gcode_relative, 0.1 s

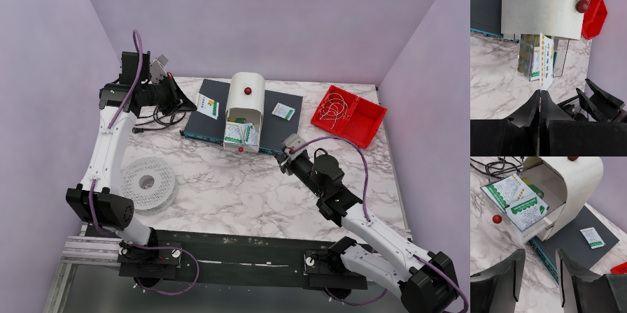R 289 -93 247, 77 63 -12, 64 -72 26, 39. L 369 172 334, 56 -56 -62, 5 -72 69, 2. Camera -143 15 1004, 46 3 -89, 6 -100 0

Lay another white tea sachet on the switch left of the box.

T1 G91 G1 X0.3 Y12.0 Z1.0 A-0.3 B1.9 C-3.2 S38.6
T2 G91 G1 X20.9 Y12.6 Z-17.8 A-3.8 B0.3 C-1.4 S0.0
